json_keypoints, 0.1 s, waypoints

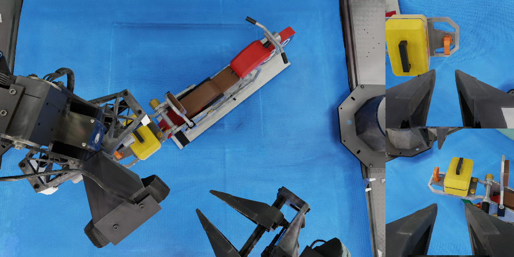R -170 -33 290, 58 75 -32, 79 -61 1, 26. L -92 120 254, -1 0 -100, -62 78 1, 17. Camera -141 5 675, 19 -3 -98, 1 -100 4
{"right": {"points": [-239.8, -122.5, 328.1, -187.9, -18.7, 289.8, -151.7, -46.9, 290.1]}, "left": {"points": [-89.8, 119.9, 373.8, -103.2, 134.3, 253.9, -79.9, 105.1, 253.6]}}

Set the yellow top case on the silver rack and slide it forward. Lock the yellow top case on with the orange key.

{"right": {"points": [-240.0, -122.3, 327.1, -188.5, -18.3, 288.7, -151.6, -46.9, 289.0]}, "left": {"points": [-89.6, 122.3, 377.6, -103.6, 135.5, 257.6, -79.6, 105.6, 257.7]}}
